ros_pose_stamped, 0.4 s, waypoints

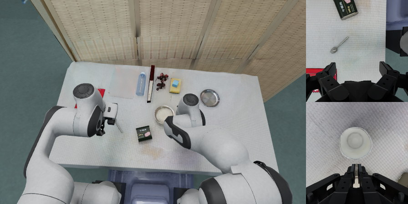R 417 -146 121, -1 -1 -100, -72 69 0, 6. L 325 248 295, -3 0 -100, -100 2 3, 85. Camera 67 6 1162, 42 2 -91, 8 -100 2
right_pose: {position: {x: 0.4167, y: -0.1461, z: 0.1207}, orientation: {x: 0.392, y: -0.920, z: 0.001, w: 0.006}}
right_gripper: {position: 0.0058}
left_pose: {position: {x: 0.3249, y: 0.2480, z: 0.2945}, orientation: {x: 0.700, y: -0.714, z: -0.011, w: 0.013}}
left_gripper: {position: 0.0849}

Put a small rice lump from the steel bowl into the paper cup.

right_pose: {position: {x: 0.3965, y: -0.1680, z: 0.1205}, orientation: {x: 0.393, y: -0.919, z: 0.000, w: 0.004}}
right_gripper: {position: 0.0000}
